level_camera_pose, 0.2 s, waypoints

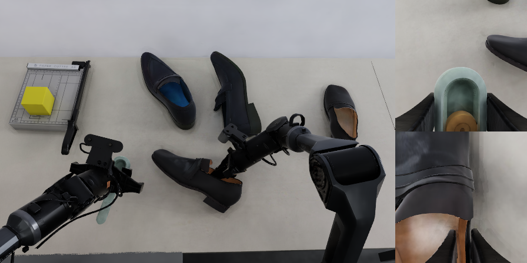R 82 819 302, -70 67 -25, 39 65 65, 13. L -164 720 272, 15 83 53, 96 2 -29, 42. Camera 859, 3 88 47, 100 -4 0
R520705326430567475539565565013 L459680318515583553596502471042

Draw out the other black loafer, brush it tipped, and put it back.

R520705326430567475539565565000 L458679317518581555596498471000
